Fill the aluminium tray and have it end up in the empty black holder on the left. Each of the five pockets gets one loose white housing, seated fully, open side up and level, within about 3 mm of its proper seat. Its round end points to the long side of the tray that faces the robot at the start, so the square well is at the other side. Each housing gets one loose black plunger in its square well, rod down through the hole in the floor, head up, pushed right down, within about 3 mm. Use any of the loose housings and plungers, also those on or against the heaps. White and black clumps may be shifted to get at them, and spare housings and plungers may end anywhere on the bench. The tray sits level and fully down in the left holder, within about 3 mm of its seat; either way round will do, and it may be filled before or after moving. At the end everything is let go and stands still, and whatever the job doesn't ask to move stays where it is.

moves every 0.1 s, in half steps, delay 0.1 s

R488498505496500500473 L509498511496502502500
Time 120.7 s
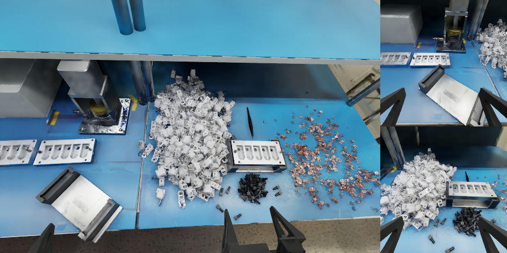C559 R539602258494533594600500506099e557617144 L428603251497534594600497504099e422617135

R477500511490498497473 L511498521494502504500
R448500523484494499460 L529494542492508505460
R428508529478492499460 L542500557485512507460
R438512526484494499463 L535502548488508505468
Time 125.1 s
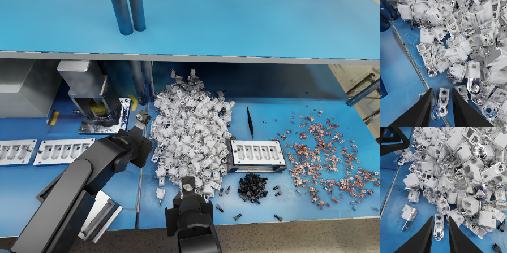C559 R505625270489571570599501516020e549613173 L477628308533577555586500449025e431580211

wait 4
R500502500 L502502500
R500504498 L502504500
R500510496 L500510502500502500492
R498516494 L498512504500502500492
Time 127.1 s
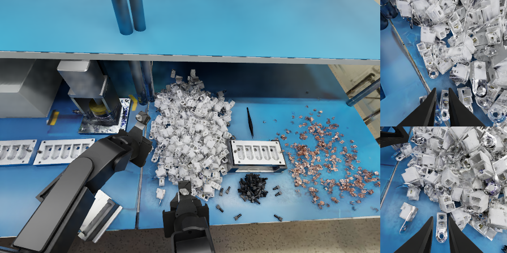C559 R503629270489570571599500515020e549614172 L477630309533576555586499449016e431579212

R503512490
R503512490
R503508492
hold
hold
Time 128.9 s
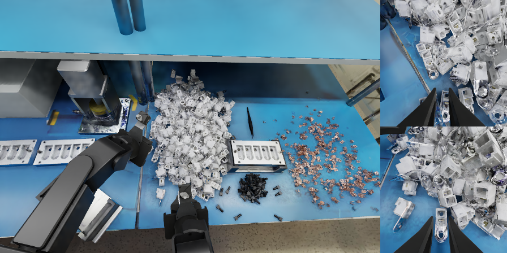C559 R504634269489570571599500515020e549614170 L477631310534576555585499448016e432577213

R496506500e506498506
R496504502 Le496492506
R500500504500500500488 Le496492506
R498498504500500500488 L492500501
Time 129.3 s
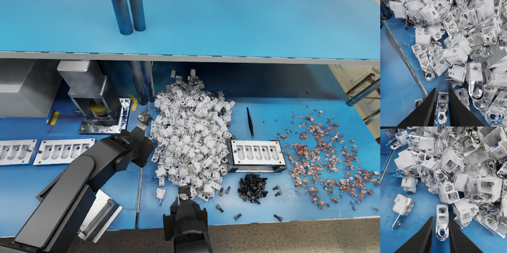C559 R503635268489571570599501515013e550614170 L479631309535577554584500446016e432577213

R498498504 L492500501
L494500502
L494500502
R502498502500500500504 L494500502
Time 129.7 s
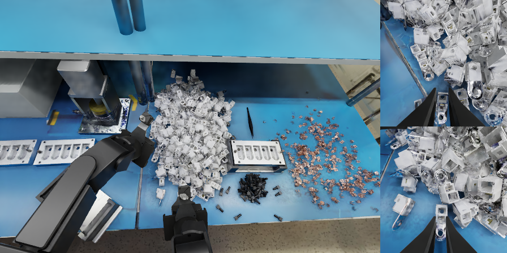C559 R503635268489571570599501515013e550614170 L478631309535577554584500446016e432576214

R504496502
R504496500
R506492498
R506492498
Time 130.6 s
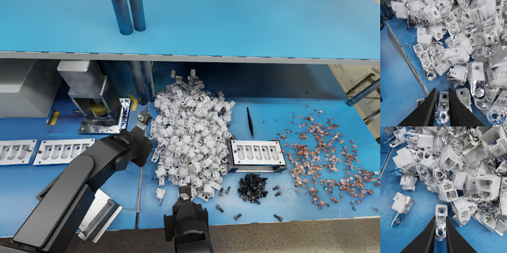C559 R504635267489572568599501515013e551614170 L478631310535576554585499447016e431576214

R508442495508498501500
R515438485510500501500
R534440472510500501500
R547444463508500503500
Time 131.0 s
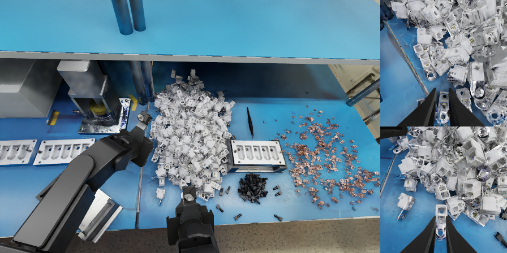C559 R507626264489571569599500515013e554614170 L478631310535576554585499447016e431576214

R540462475506502502500
R545456493508504503500
R552448499508504505500
R564446502508506503500
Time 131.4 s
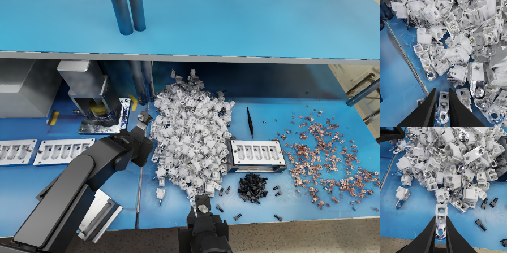C559 R515621261489570570599501515012e560613167 L478631310535576554585499447016e431576214

R565446510508506501500 Le496490506
R557446518508504503500 Le494490506
R563442524510506503500 L494502500501504508500
R564436532512506503500
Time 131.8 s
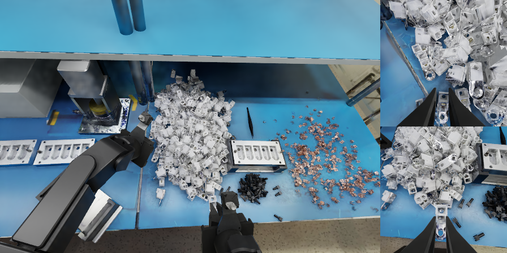C559 R526616264492570571599500511012e567611168 L478631309534577554584500446016e431575214

R562440534510504501500
R560444534510504501500
R562450538510506501500
R563456540508506501500
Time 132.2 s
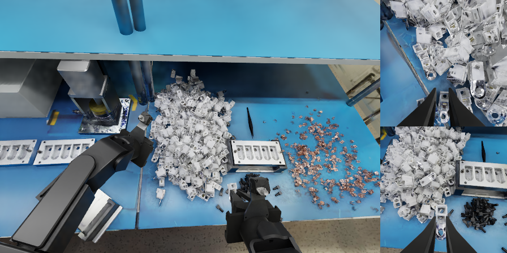C559 R535608269492567574599500510012e573608171 L478631309534577554584500446016e431575214

R563464540506506500500
R569468545506506500500
R567472547506506500500
R567474545506508500500
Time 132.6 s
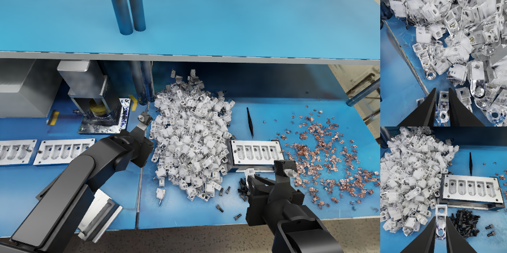C559 R545603277493564576600501509012e578604175 L478631309535577554584500446016e431575214

R563478544504506500500
R567482547504506500500
R567482547504506500500
R569490547504508500500
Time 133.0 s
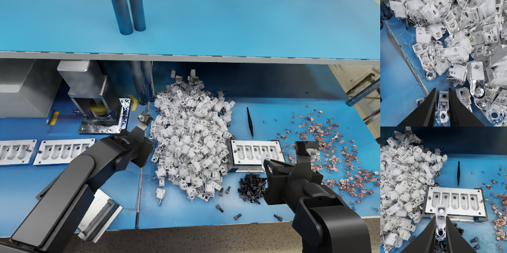C559 R557599287495562578600500507012e583599180 L478631309535577554584500446016e431575214

R567500549506506502500
R563506544504506502500
R565518540502508500500
R561526542504506502500
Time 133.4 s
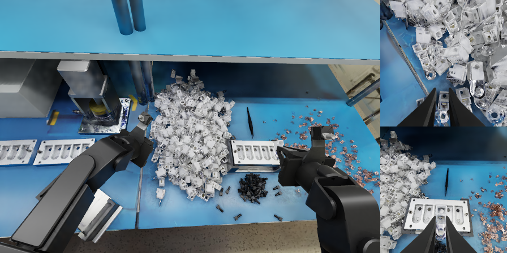C559 R567601296496559581600499505012e586595184 L478631309535577554584500446016e431575214

R556530536502506502500
R549536523500508502500
R535532516
R525528512
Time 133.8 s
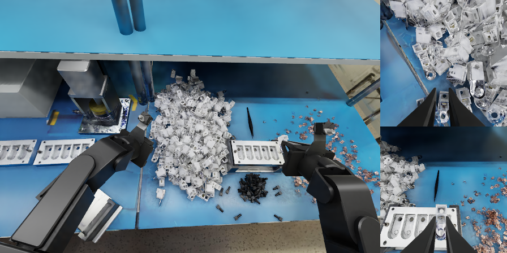C559 R574607301498558581600500503012e587593186 L478631309535577554584500446016e431575215

R521520511 Le496490506
R513506509 Le496490506
R508506505 L494502502
R502506502
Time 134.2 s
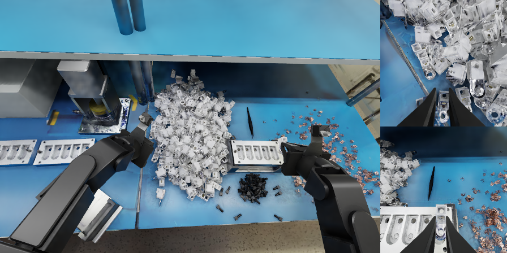C559 R577613303498558581600500502012e586593187 L477631309534577554584501446016e430574215

R500510502
R498512502
R496512500
R494510500
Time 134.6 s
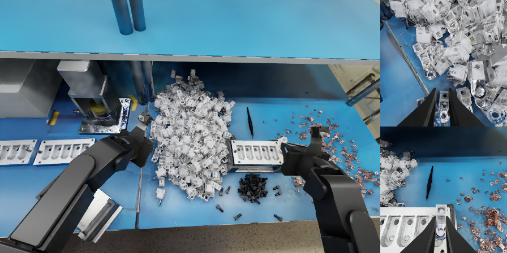C559 R578614303499558581600501501012e586593187 L478631309535577554584500446016e430574215

R492510499
R492508499
R492506499
R490504499
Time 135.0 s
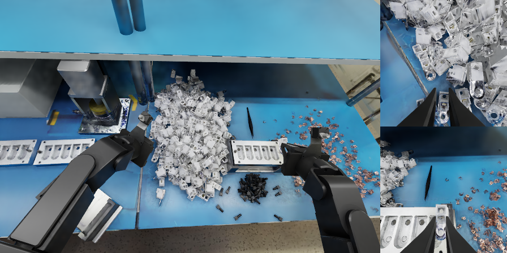C559 R579615303499558582600501501012e586593187 L478631309535577554584500446016e430573215

R490502499
R490502499
R490502499
R490502499
R490502499
R492502497
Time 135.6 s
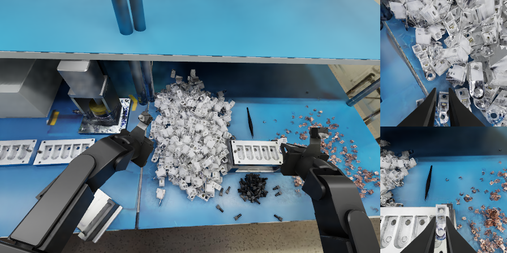C559 R578615303499558582600501501012e586593187 L478631309535577554584500446016e430573215

hold
hold
hold
R498496502
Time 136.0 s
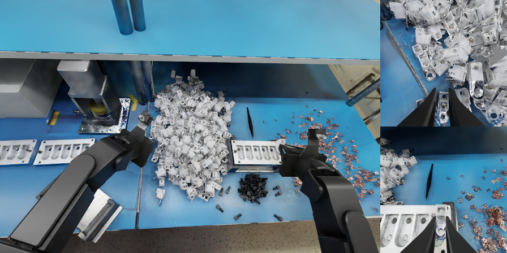C559 R577616303499558581600501501012e586593186 L478631309535577554584500446016e430573215

R498496502
R500496502
R500496502
R500496502
R500496502
R500496500
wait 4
R500502498
R498504496 L498500500
R496510494 L498502500
R495516492 L496504500
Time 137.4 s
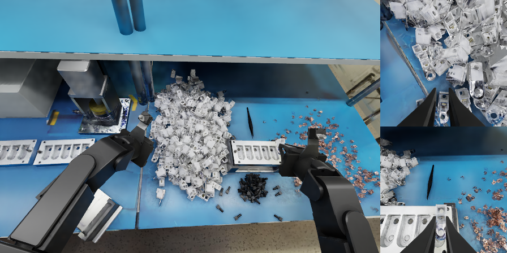C559 R577616303498557582600501502012e586593186 L478631310535576554584500446016e430573215

R497518492 L496502500
R495518492 L494504500
R495518492 L494504500
R497516492 L494504500
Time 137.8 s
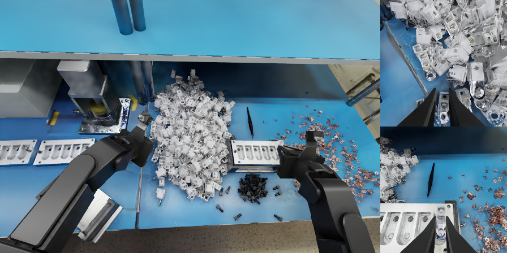C559 R577618302498557582600500502012e586594185 L478631310535576554584500446016e430573215

R497514492 L492504501
R496510494 L494502502
R496508496 L496502500
R498508496
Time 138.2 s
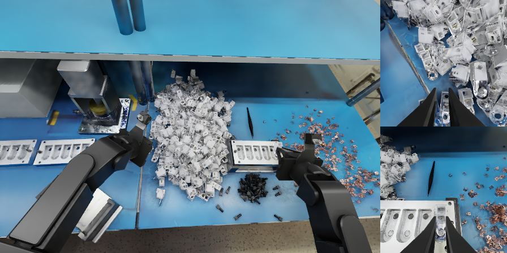C559 R576619301498558582600501502012e586595185 L477631310535576554584500447016e430573215

R498508498
R498508498
R498508496
R500506496
R500504498
hold
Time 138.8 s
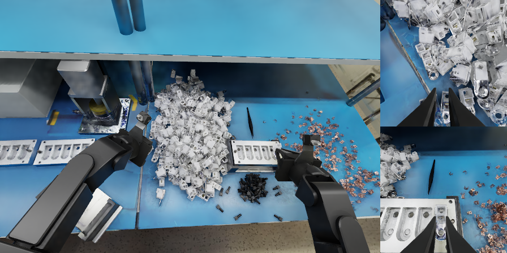C559 R576620301498558581600501502012e585595184 L477631310534576554585500447016e430573215

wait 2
R500502500
R500506500
R500510500
R500514500
R502516498
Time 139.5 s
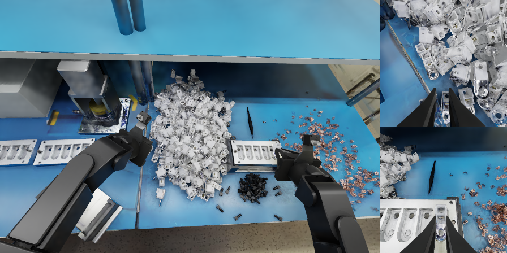C559 R575619301498557582600501502012e585595184 L477631310534576554584500447016e430573215

R504520496
R506524496
R506530494
R504532494
